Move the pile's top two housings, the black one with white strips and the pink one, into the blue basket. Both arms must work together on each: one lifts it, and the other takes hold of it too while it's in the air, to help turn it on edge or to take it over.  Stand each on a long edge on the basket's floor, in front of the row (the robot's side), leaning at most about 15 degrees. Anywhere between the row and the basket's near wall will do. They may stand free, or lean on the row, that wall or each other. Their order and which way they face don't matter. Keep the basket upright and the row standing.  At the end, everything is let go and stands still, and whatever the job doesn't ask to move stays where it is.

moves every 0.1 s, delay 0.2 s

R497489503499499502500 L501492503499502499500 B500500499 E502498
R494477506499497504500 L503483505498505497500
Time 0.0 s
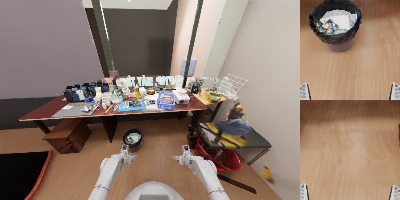C531 R567711350500585552600501499119e555608230 L450712351499586551600502498119e437607233 E500530

R492460513498495506489 L504470510498508496500
R491451515497495507489 L503462513497509495500
R490445518498495507489 L503459515497510495494
R489446517498494508494 L501458515498510495494
R490445518498494508490 L501458515498510496495
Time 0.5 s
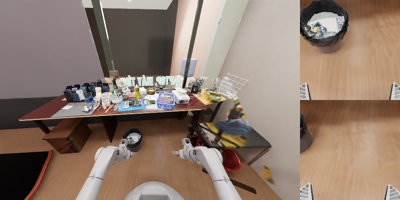C531 R562695354488587548599511506106e561608236 L453700355512588546599494486117e429605239 E500530

R494445518497494507493 L500459515497510496500
R496438517496493507490e593475548 L501458516497509496500
R493426517495492508493e592466556 L498458516497509497500
R493415519494491510490e587458562 L494455515495508499494e438436550
R500429516495493507493e573460551 L487465513496504501494e453446540
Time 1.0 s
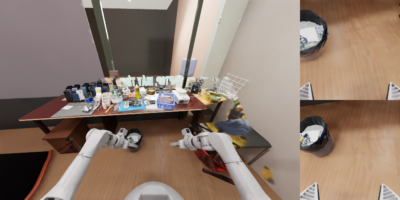C531 R554677360472585545596524514088e579606248 L458682360528588539594483470111e412596253 E500530

R502425518495494507500e560458553 L486460516496503502500e463446542
R502423521495494508493e551455554 L487455519495501505500e474445547
R500424524497494508493e541453552 L488451524496498507500e485447550
R502431527499495506489e531454546 L491450524495497508496e495452550
R499441525499495506493 L492448526495496509500e503455551
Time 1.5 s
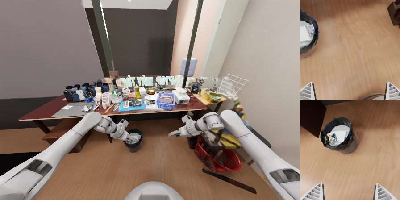C531 R546650364455583533589540522073e601593266 L460666363531591528592480465104e397575272 E500530

R495442523499495507490 L494446528495495509496e507452550
R493441521499494507493e518451534 L495445528496495509500e506431550
R493440522499495507490e517446532 L495444531497495509500
R496435527500496508493 L492440535498494508500e515408542
R494433527501496508490 L495436537499494508495e526410538
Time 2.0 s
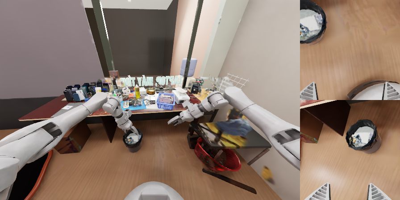C531 R541623371440577522579553529053e612571285 L461649366517597515595487471098e399550295 E500530

R493434525500495508493 L499433537499494508495e537415533
R494441522501496507492 L503438535500496506500e540431526
R494442523503497506500 L505448532501498505500
R494463513501497503500 L505468517500499503500
R495473510501498502500 L503481509499500502500
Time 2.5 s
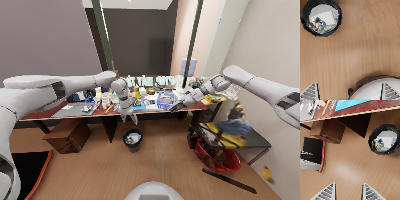C531 R536598379428568513568565533037e614547298 L460627376504600507598498479093e412516311 E500530

R497485506 L501491504e513486503
R499494503 L501496502e507491501
L501497502
hold
hold
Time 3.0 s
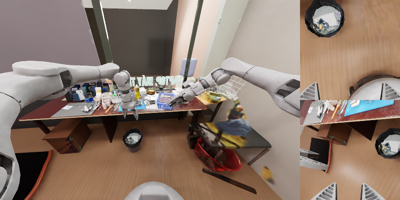C531 R535589383426566512565567535036e612539302 L461620379502600506598499480093e420508314 E500530

hold
B505499500
B510499501
B515498502
B518497502
B520497501
B521496502
B521496502
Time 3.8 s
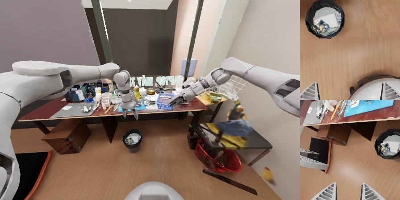C531 R535590384426566513566567535036e611541303 L461621381502600506598500479093e420509316 E500530

B521496502
B521496502
B521496502
B521495502
B522495502
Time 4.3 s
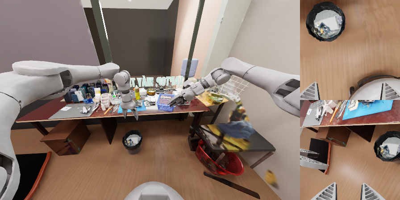C531 R536590381426566512566567535036e613540300 L462621378502600506598500479093e422509313 E500530

B522495502
B522496502
B522496502
B521496503
B521496503
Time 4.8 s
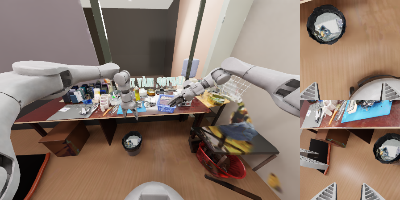C531 R535591383426566513566567535036e611541301 L461622381502600506598500478093e420510316 E500530

B521495502
B521495502
B521495502
B521496502
B521496502
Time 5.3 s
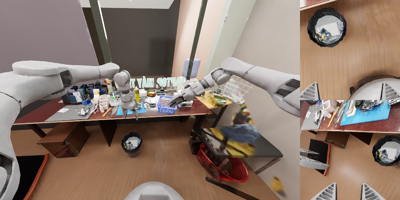C531 R538592383426566512566567536036e615542303 L464623380502600506598500480093e424511314 E500530

B521496502
B521496502
B521496502
B521495502
B522495503
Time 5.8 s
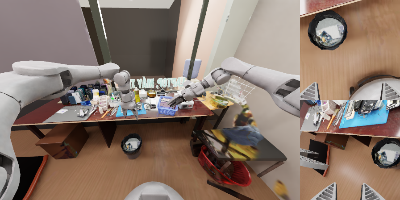C531 R532594383426566513566567535036e608544302 L458625380502600506598500479093e417512315 E500530

B522495503
B522496502
B522496502
B521496502
B521496502
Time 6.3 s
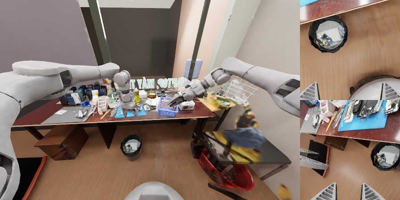C530 R535589383426566513566567535036e611539302 L461620381502600506598500478093e420507316 E500530

B521495502
B521495502
B521495502
B521496502
B521496502
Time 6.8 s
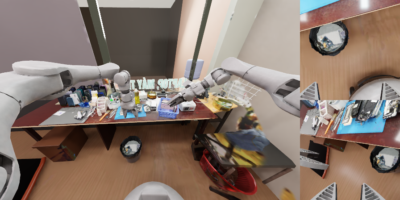C531 R535591384426566512566567535036e612542304 L461622381502600506598500480093e420510316 E500530

B521496502
B521496502
B521496503
B521495503
B521495502
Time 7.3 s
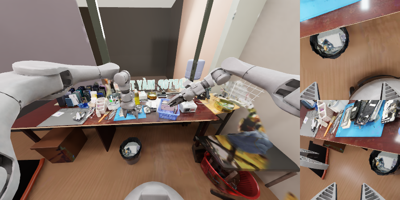C531 R535589384426566512566567535036e611539303 L461620381502600506598500479093e420508316 E500530

B522495502
B522495502
B522496502
B521496502
B521496502
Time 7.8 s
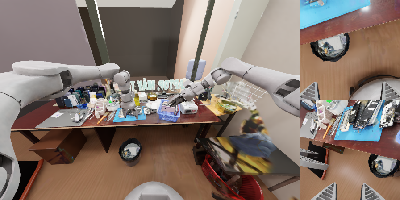C531 R536593380426566512566567535036e613544300 L462624377502600506598500480093e421512311 E500530

B521496502
B521496502
B521496503
B521495503
B521495502
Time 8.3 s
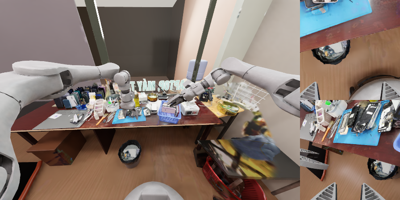C531 R535591383426566513566567535036e611541302 L461622380502600506598500479093e420510315 E500530

B521495502
B521495502
B521496502
B521496502
B521496502
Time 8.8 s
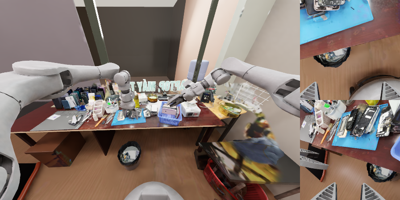C530 R534589384426566513566567535036e610539303 L460620382502600506598500479093e419508316 E500530

B521496502
B522496502
B522495502
B522495502
B521495503
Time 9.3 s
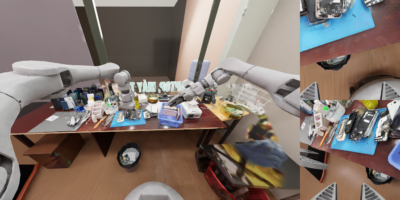C531 R536590382426566512566567535036e613540301 L462621379502600506598500479093e422509313 E500530

B521495503
B521496502
B521496502
B521496502
B521496502
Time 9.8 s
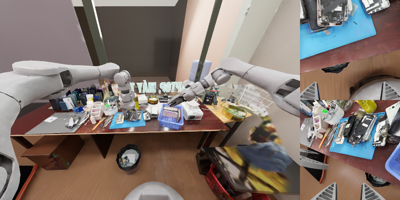C530 R535593381426566513566567534036e611544299 L461624379502600506598500478093e420512314 E500530

B521496502
B521495503
B521495503
B521495502
B521495502
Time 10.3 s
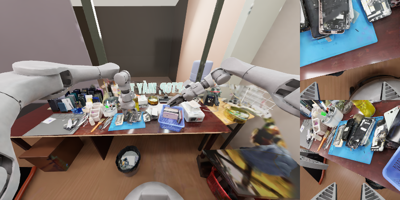C531 R537590384426566511565567536036e615540304 L463621380502600506598500481093e424509314 E500530

B522496502
B522496502
B522496502
B521496502
B521495502
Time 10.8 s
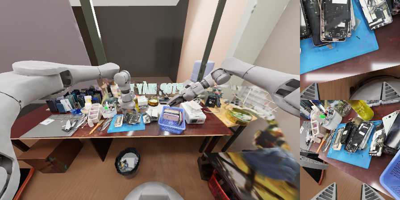C531 R537589384426566512566567535036e614540303 L463620381502600506598500479093e423508316 E500530

B521495502
B521495502
B521496502
B521496502
B521496503
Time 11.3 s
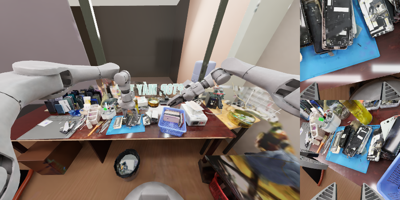C530 R534590384426566513566567534036e610540303 L460621382502600506598500478093e419508317 E500530

B521496503
B521495502
B521495502
B521495502
B521495502
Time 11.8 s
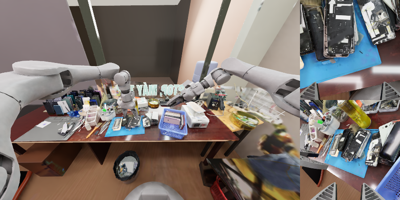C531 R537591381426566513566567535036e613542300 L463622379502600506598500479093e422510314 E500530

B521496502
B521496502
B522496502
B522496502
B522495503
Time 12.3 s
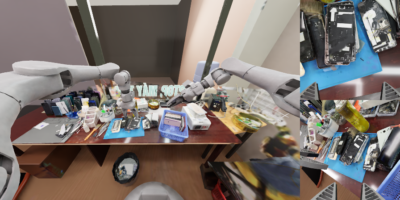C531 R535590384426566512566567535036e612540304 L461621381502600506598500479093e421509316 E500530

B521495502
B521495502
B521495502
B521496503
B521496503
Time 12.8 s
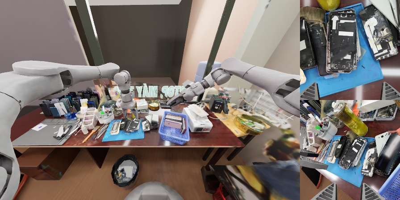C531 R534590383426566512565567536036e612540303 L460621379502600506598500480093e420509313 E500530

B521496502
B521496502
B521495502
B521495502
B521495502
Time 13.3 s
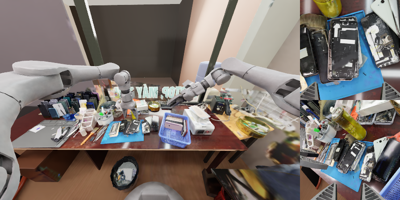C531 R534591383426566512566567536036e611541303 L460622380502600506598500480093e420510314 E500530

B521495502
B516496502
B512497501
B507498501
hold
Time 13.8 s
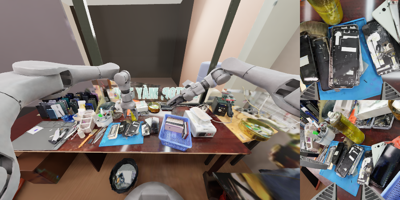C530 R536593385426566512566567536036e613544304 L462624381502600506598500480093e422512316 E500530

hold
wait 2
L500510501
L499521502501499501500
L500536503500499501495
L500545503500499500495e511515508
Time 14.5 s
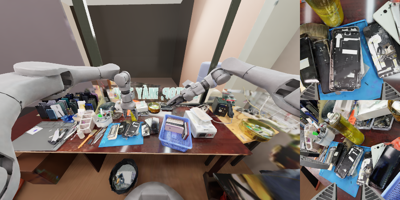C531 R534590382426566513566567535036e610540301 L459623380501600507598500479093e419510315 E500530

L500550502e514515509
L500545506501499501500
L500541503
L499537500
L499526500
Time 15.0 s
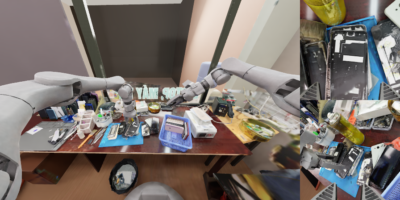C531 R534590382426566513566567535036e610540301 L459645383500600508598502480088e423518318 E500530

L500518500
L501509500
L501503500
hold
hold
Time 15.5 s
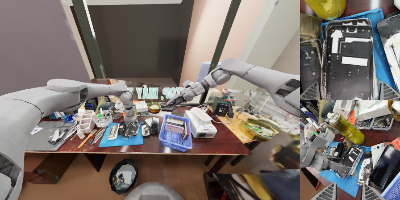C531 R534590382426566513566567535036e610540301 L458654383499600508598502481088e426524320 E500530

L500502500
L500503499
L500503500
L500502500499499500500
L500502500
L501503498
L501503497
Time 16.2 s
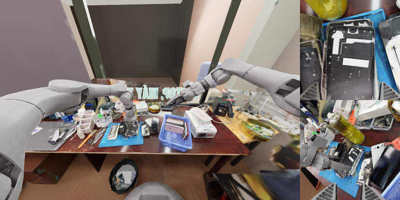C531 R534590382426566513566567535036e610540301 L458655383499600508598502482088e427525320 E500530

L500503498
L500503499
L500503499
L499503498
L499503499
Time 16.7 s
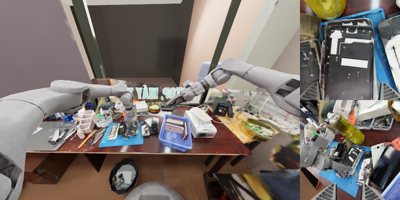C531 R534590382426566513566567535036e610540301 L459656383500600507598502482088e428525320 E500530

L499503499
L499503499
L499504499
L500503499
L500502499
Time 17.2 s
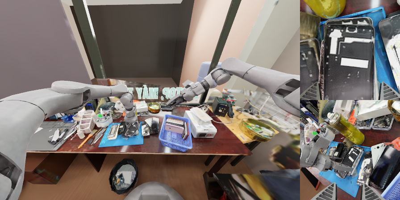C531 R534590382426566513566567535036e610540301 L459657383500600507598502482088e428526320 E500530

hold
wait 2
L499501500500500500479
L499501500500500500479
L499500500500500500491
L499500500500500500491
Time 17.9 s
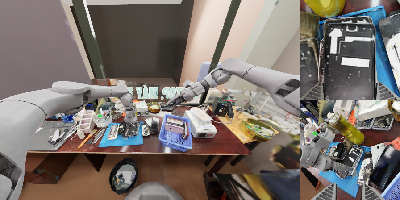C531 R534590382426566513566567535036e610540301 L459658383500600507598502481076e428526320 E500530

L500500500500500500491
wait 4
R499502500 L500496500
R497503500 L500492500
R495506501 L500481498
R493507501e504495497 L500472497
R492508500e505492497 L499459497
R493497506 L500449497
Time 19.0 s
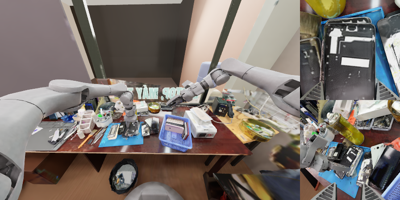C531 R533592382427567512566567534036e610540301 L459654382499600507598502482076e426523319 E500530

R493500505 L511448498503499495490
R493506502 L522451498505498491490
R493508501e502496498 L535461500507496485490e469476479
R493509500e503495498 L543470501509495482490e467486477
R491498505 L547476501509495481490
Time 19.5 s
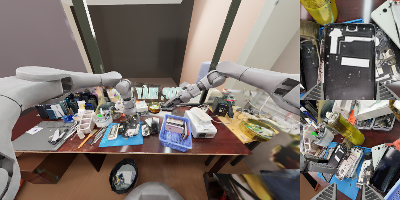C531 R530596383427567512566567534036e610539301 L466632380509599510598493483076e416513314 E500530

R491501503 L547481500509495480490
R493506501 L546485498508495480490
R492509500 L546486497507494480490
R492509500e501498499 L547486498508494480490
R492509500e502496499 L547487497508495481490
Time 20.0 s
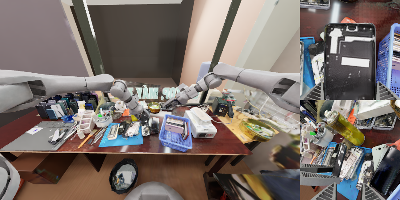C531 R526597384426566513566566535036e610538301 L491621379541587526591461488076e401513304 E500530

R492499504 L540489496506496483490
R493500502 L533490497505496486490e491524493
R495502501 L523493499504497491490e494520495
R497503500 L515502494501498494490
R498503499e503498498 L507500498501499497490
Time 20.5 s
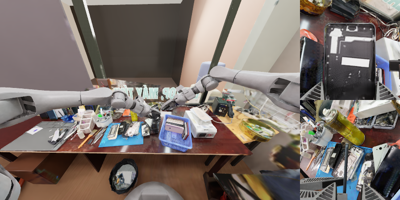C531 R523600385426566513566566535036e609537302 L512614379562568540577437488076e394522299 E500530

R499503499e503498497 L502498500
R498496502 L501497501
R498497501 L501497501
L501498501
L501498501
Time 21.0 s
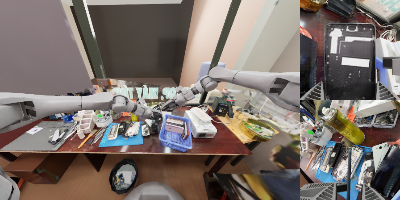C531 R523602384427567512566566535036e609537302 L514615378563566541575435489076e394526299 E500530

hold
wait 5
R495505501500501500494
R490509501499502500494
R487515500498502499492
R486517499498501498495
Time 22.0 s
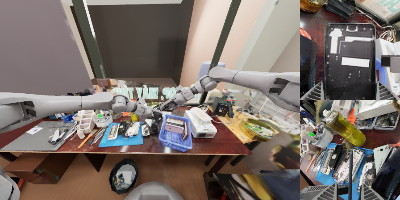C531 R521601385426566514566567534031e609537302 L514614378564565541575434489076e394526299 E500530

R489514499
R493511499499501499500
R497508499499501499476
R500506497499500499476
R499503497499500500493
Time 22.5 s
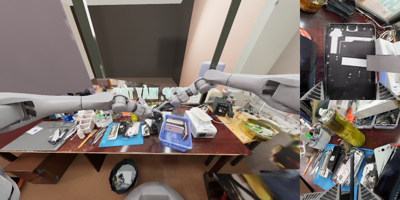C531 R516606386428567514568566532016e607539303 L514614378564565541575434489076e394526299 E500530

R499503497499500500493
R499503497499499500493
R499503497
R500503497
R500502497
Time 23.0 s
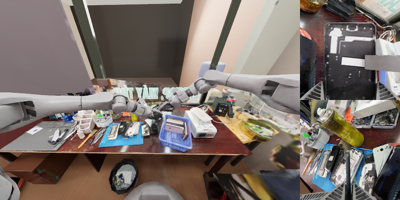C531 R516606387428568514568566531007e607539304 L514615378563565541575435489076e394526299 E500530

R500502497
R500502497
R500502497
R500502497
R500502497
R500502497
R500502497
R500502497 L500499500500500499517
R500502497 L500499500500500499517
R500502497 L499500500500500500512
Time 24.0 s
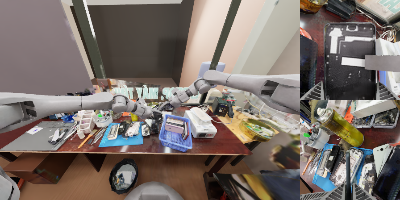C531 R516606387428568514568566531007e607539304 L514615378564565541575434489078e394526299 E500530

hold
hold
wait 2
L492492495
L485484489
L471478486498501502500
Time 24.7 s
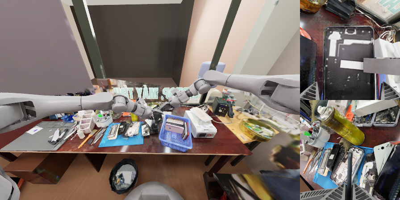C531 R516607386428568513568566531007e607539304 L514614378564565541575434489090e393525297 E500530

L460476484497502505500
R504503497502497497494 L454491496495503512500
R508505493503493493494 L454509505493504517500
R512504489504487489494 L459517511493506519500
R514503488505484487494 L463520510492506520500
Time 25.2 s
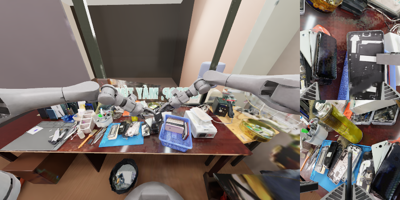C531 R518609384431571511570562536007e606538305 L493610374553578534584447490090e390518292 E500530

R513502487505483486494 L463522510491506520500
R513503486505483486494e490474508 L464522510492507519500e533494534
R512502486506483486494e492473506 L464522510492507519500e539495534
R511497492508482487494 L466524509491506519500
R511500489506482487494 L471519508492505517500
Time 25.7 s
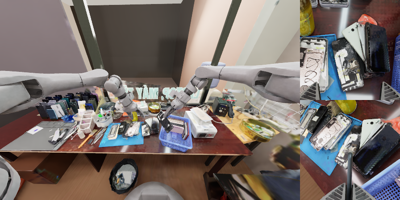C531 R527615376449586499570542557007e602531308 L473621379527594519596475487090e402513304 E500530

R512503487506483486494 L478515507494505514500
R513503487506482486494 L486511505496504510500e537492517
R515504487505482486494e493474501 L490508502497503507500e531491511
R513503487506483486494e492473501 L498497505500502503500
R511499491507482486494 L502498502
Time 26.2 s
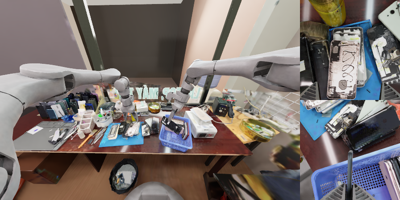C531 R536620368474596495556520580007e599522310 L458631382503600507598498482090e421511316 E500530

R510501491506484488494
R508501491504487490494 Le509492501
R507500495503491493494 Le510491501
R504499498502494495494 L504494505
R502499500502497498494e496487499
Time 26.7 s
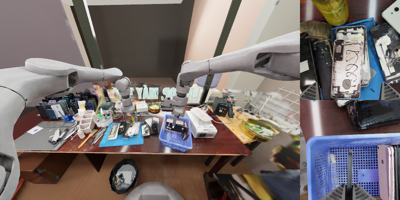C531 R543622362496600498536503593007e596513310 L458631383501600506598500480090e425508317 E500530

R500498501e497489499 L500502498
R495494505 L500502498
R496496503
R496497502
R497497502
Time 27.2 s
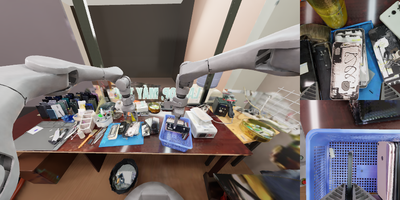C531 R544623361500600500532500595007e595510310 L458630383501600507598500480090e426507317 E500530

R497498501
R498498501
R498499500
hold
hold
hold
